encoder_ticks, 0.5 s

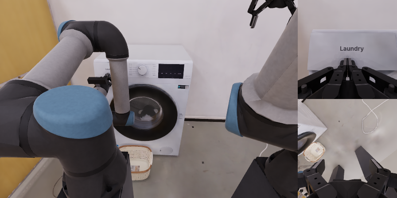R joints -205 -116 115 -90 -90 18, 337 -257 1063, 2 -1 -100, -67 -74 -1, 85. L joints -178 -14 109 -285 -92 0, 599 397 770, 98 0 18, 0 -100 0, 1. Camera -211 109 1114, 85 4 -52, 5 -100 0
-279,727,3356,1021,1021,2253,85,21,1893,3285,-1196,1001,2043,1

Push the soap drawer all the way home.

-279,727,3356,1021,1021,2253,85,22,1893,3278,-1189,1001,2043,0
